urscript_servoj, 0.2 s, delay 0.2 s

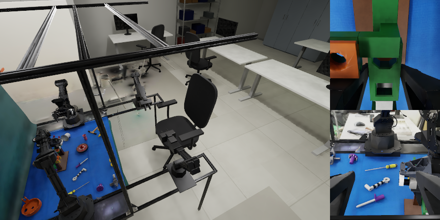R joints 0 -53 69 -2 -15 0, 4 -179 299, 1 100 -4, 100 -1 2, 66. L joints 12 34 -26 1 76 -160, 113 -43 125, 1 1 -100, 99 -13 1, 32. Camera -346 1033 1182, -32 -70 -63, -91 42 0
servoj([-0.0046, -0.9309, 1.2083, -0.0309, -0.2580, -0.0060]) # right
rq_move(0) # right
servoj([0.2141, 0.5961, -0.4558, 0.0132, 1.3197, -2.7998]) # left
rq_move(133) # left

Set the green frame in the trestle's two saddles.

servoj([0.2156, 0.5914, -0.4500, 0.0151, 1.3173, -2.8076]) # left
rq_move(255) # left
